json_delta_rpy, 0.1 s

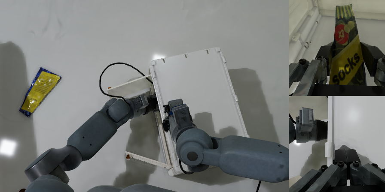R 357 10 283, 43 24 -87, 49 -87 0, 0. L 474 -23 64, 49 -74 -46, -84 -55 0, 40. Camera 109 40 1463, 23 6 -97, 24 -97 0

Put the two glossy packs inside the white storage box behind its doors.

{"left": {"position": {"x": 1.7, "y": -2.8, "z": -6.7}, "grip": 0.00}}
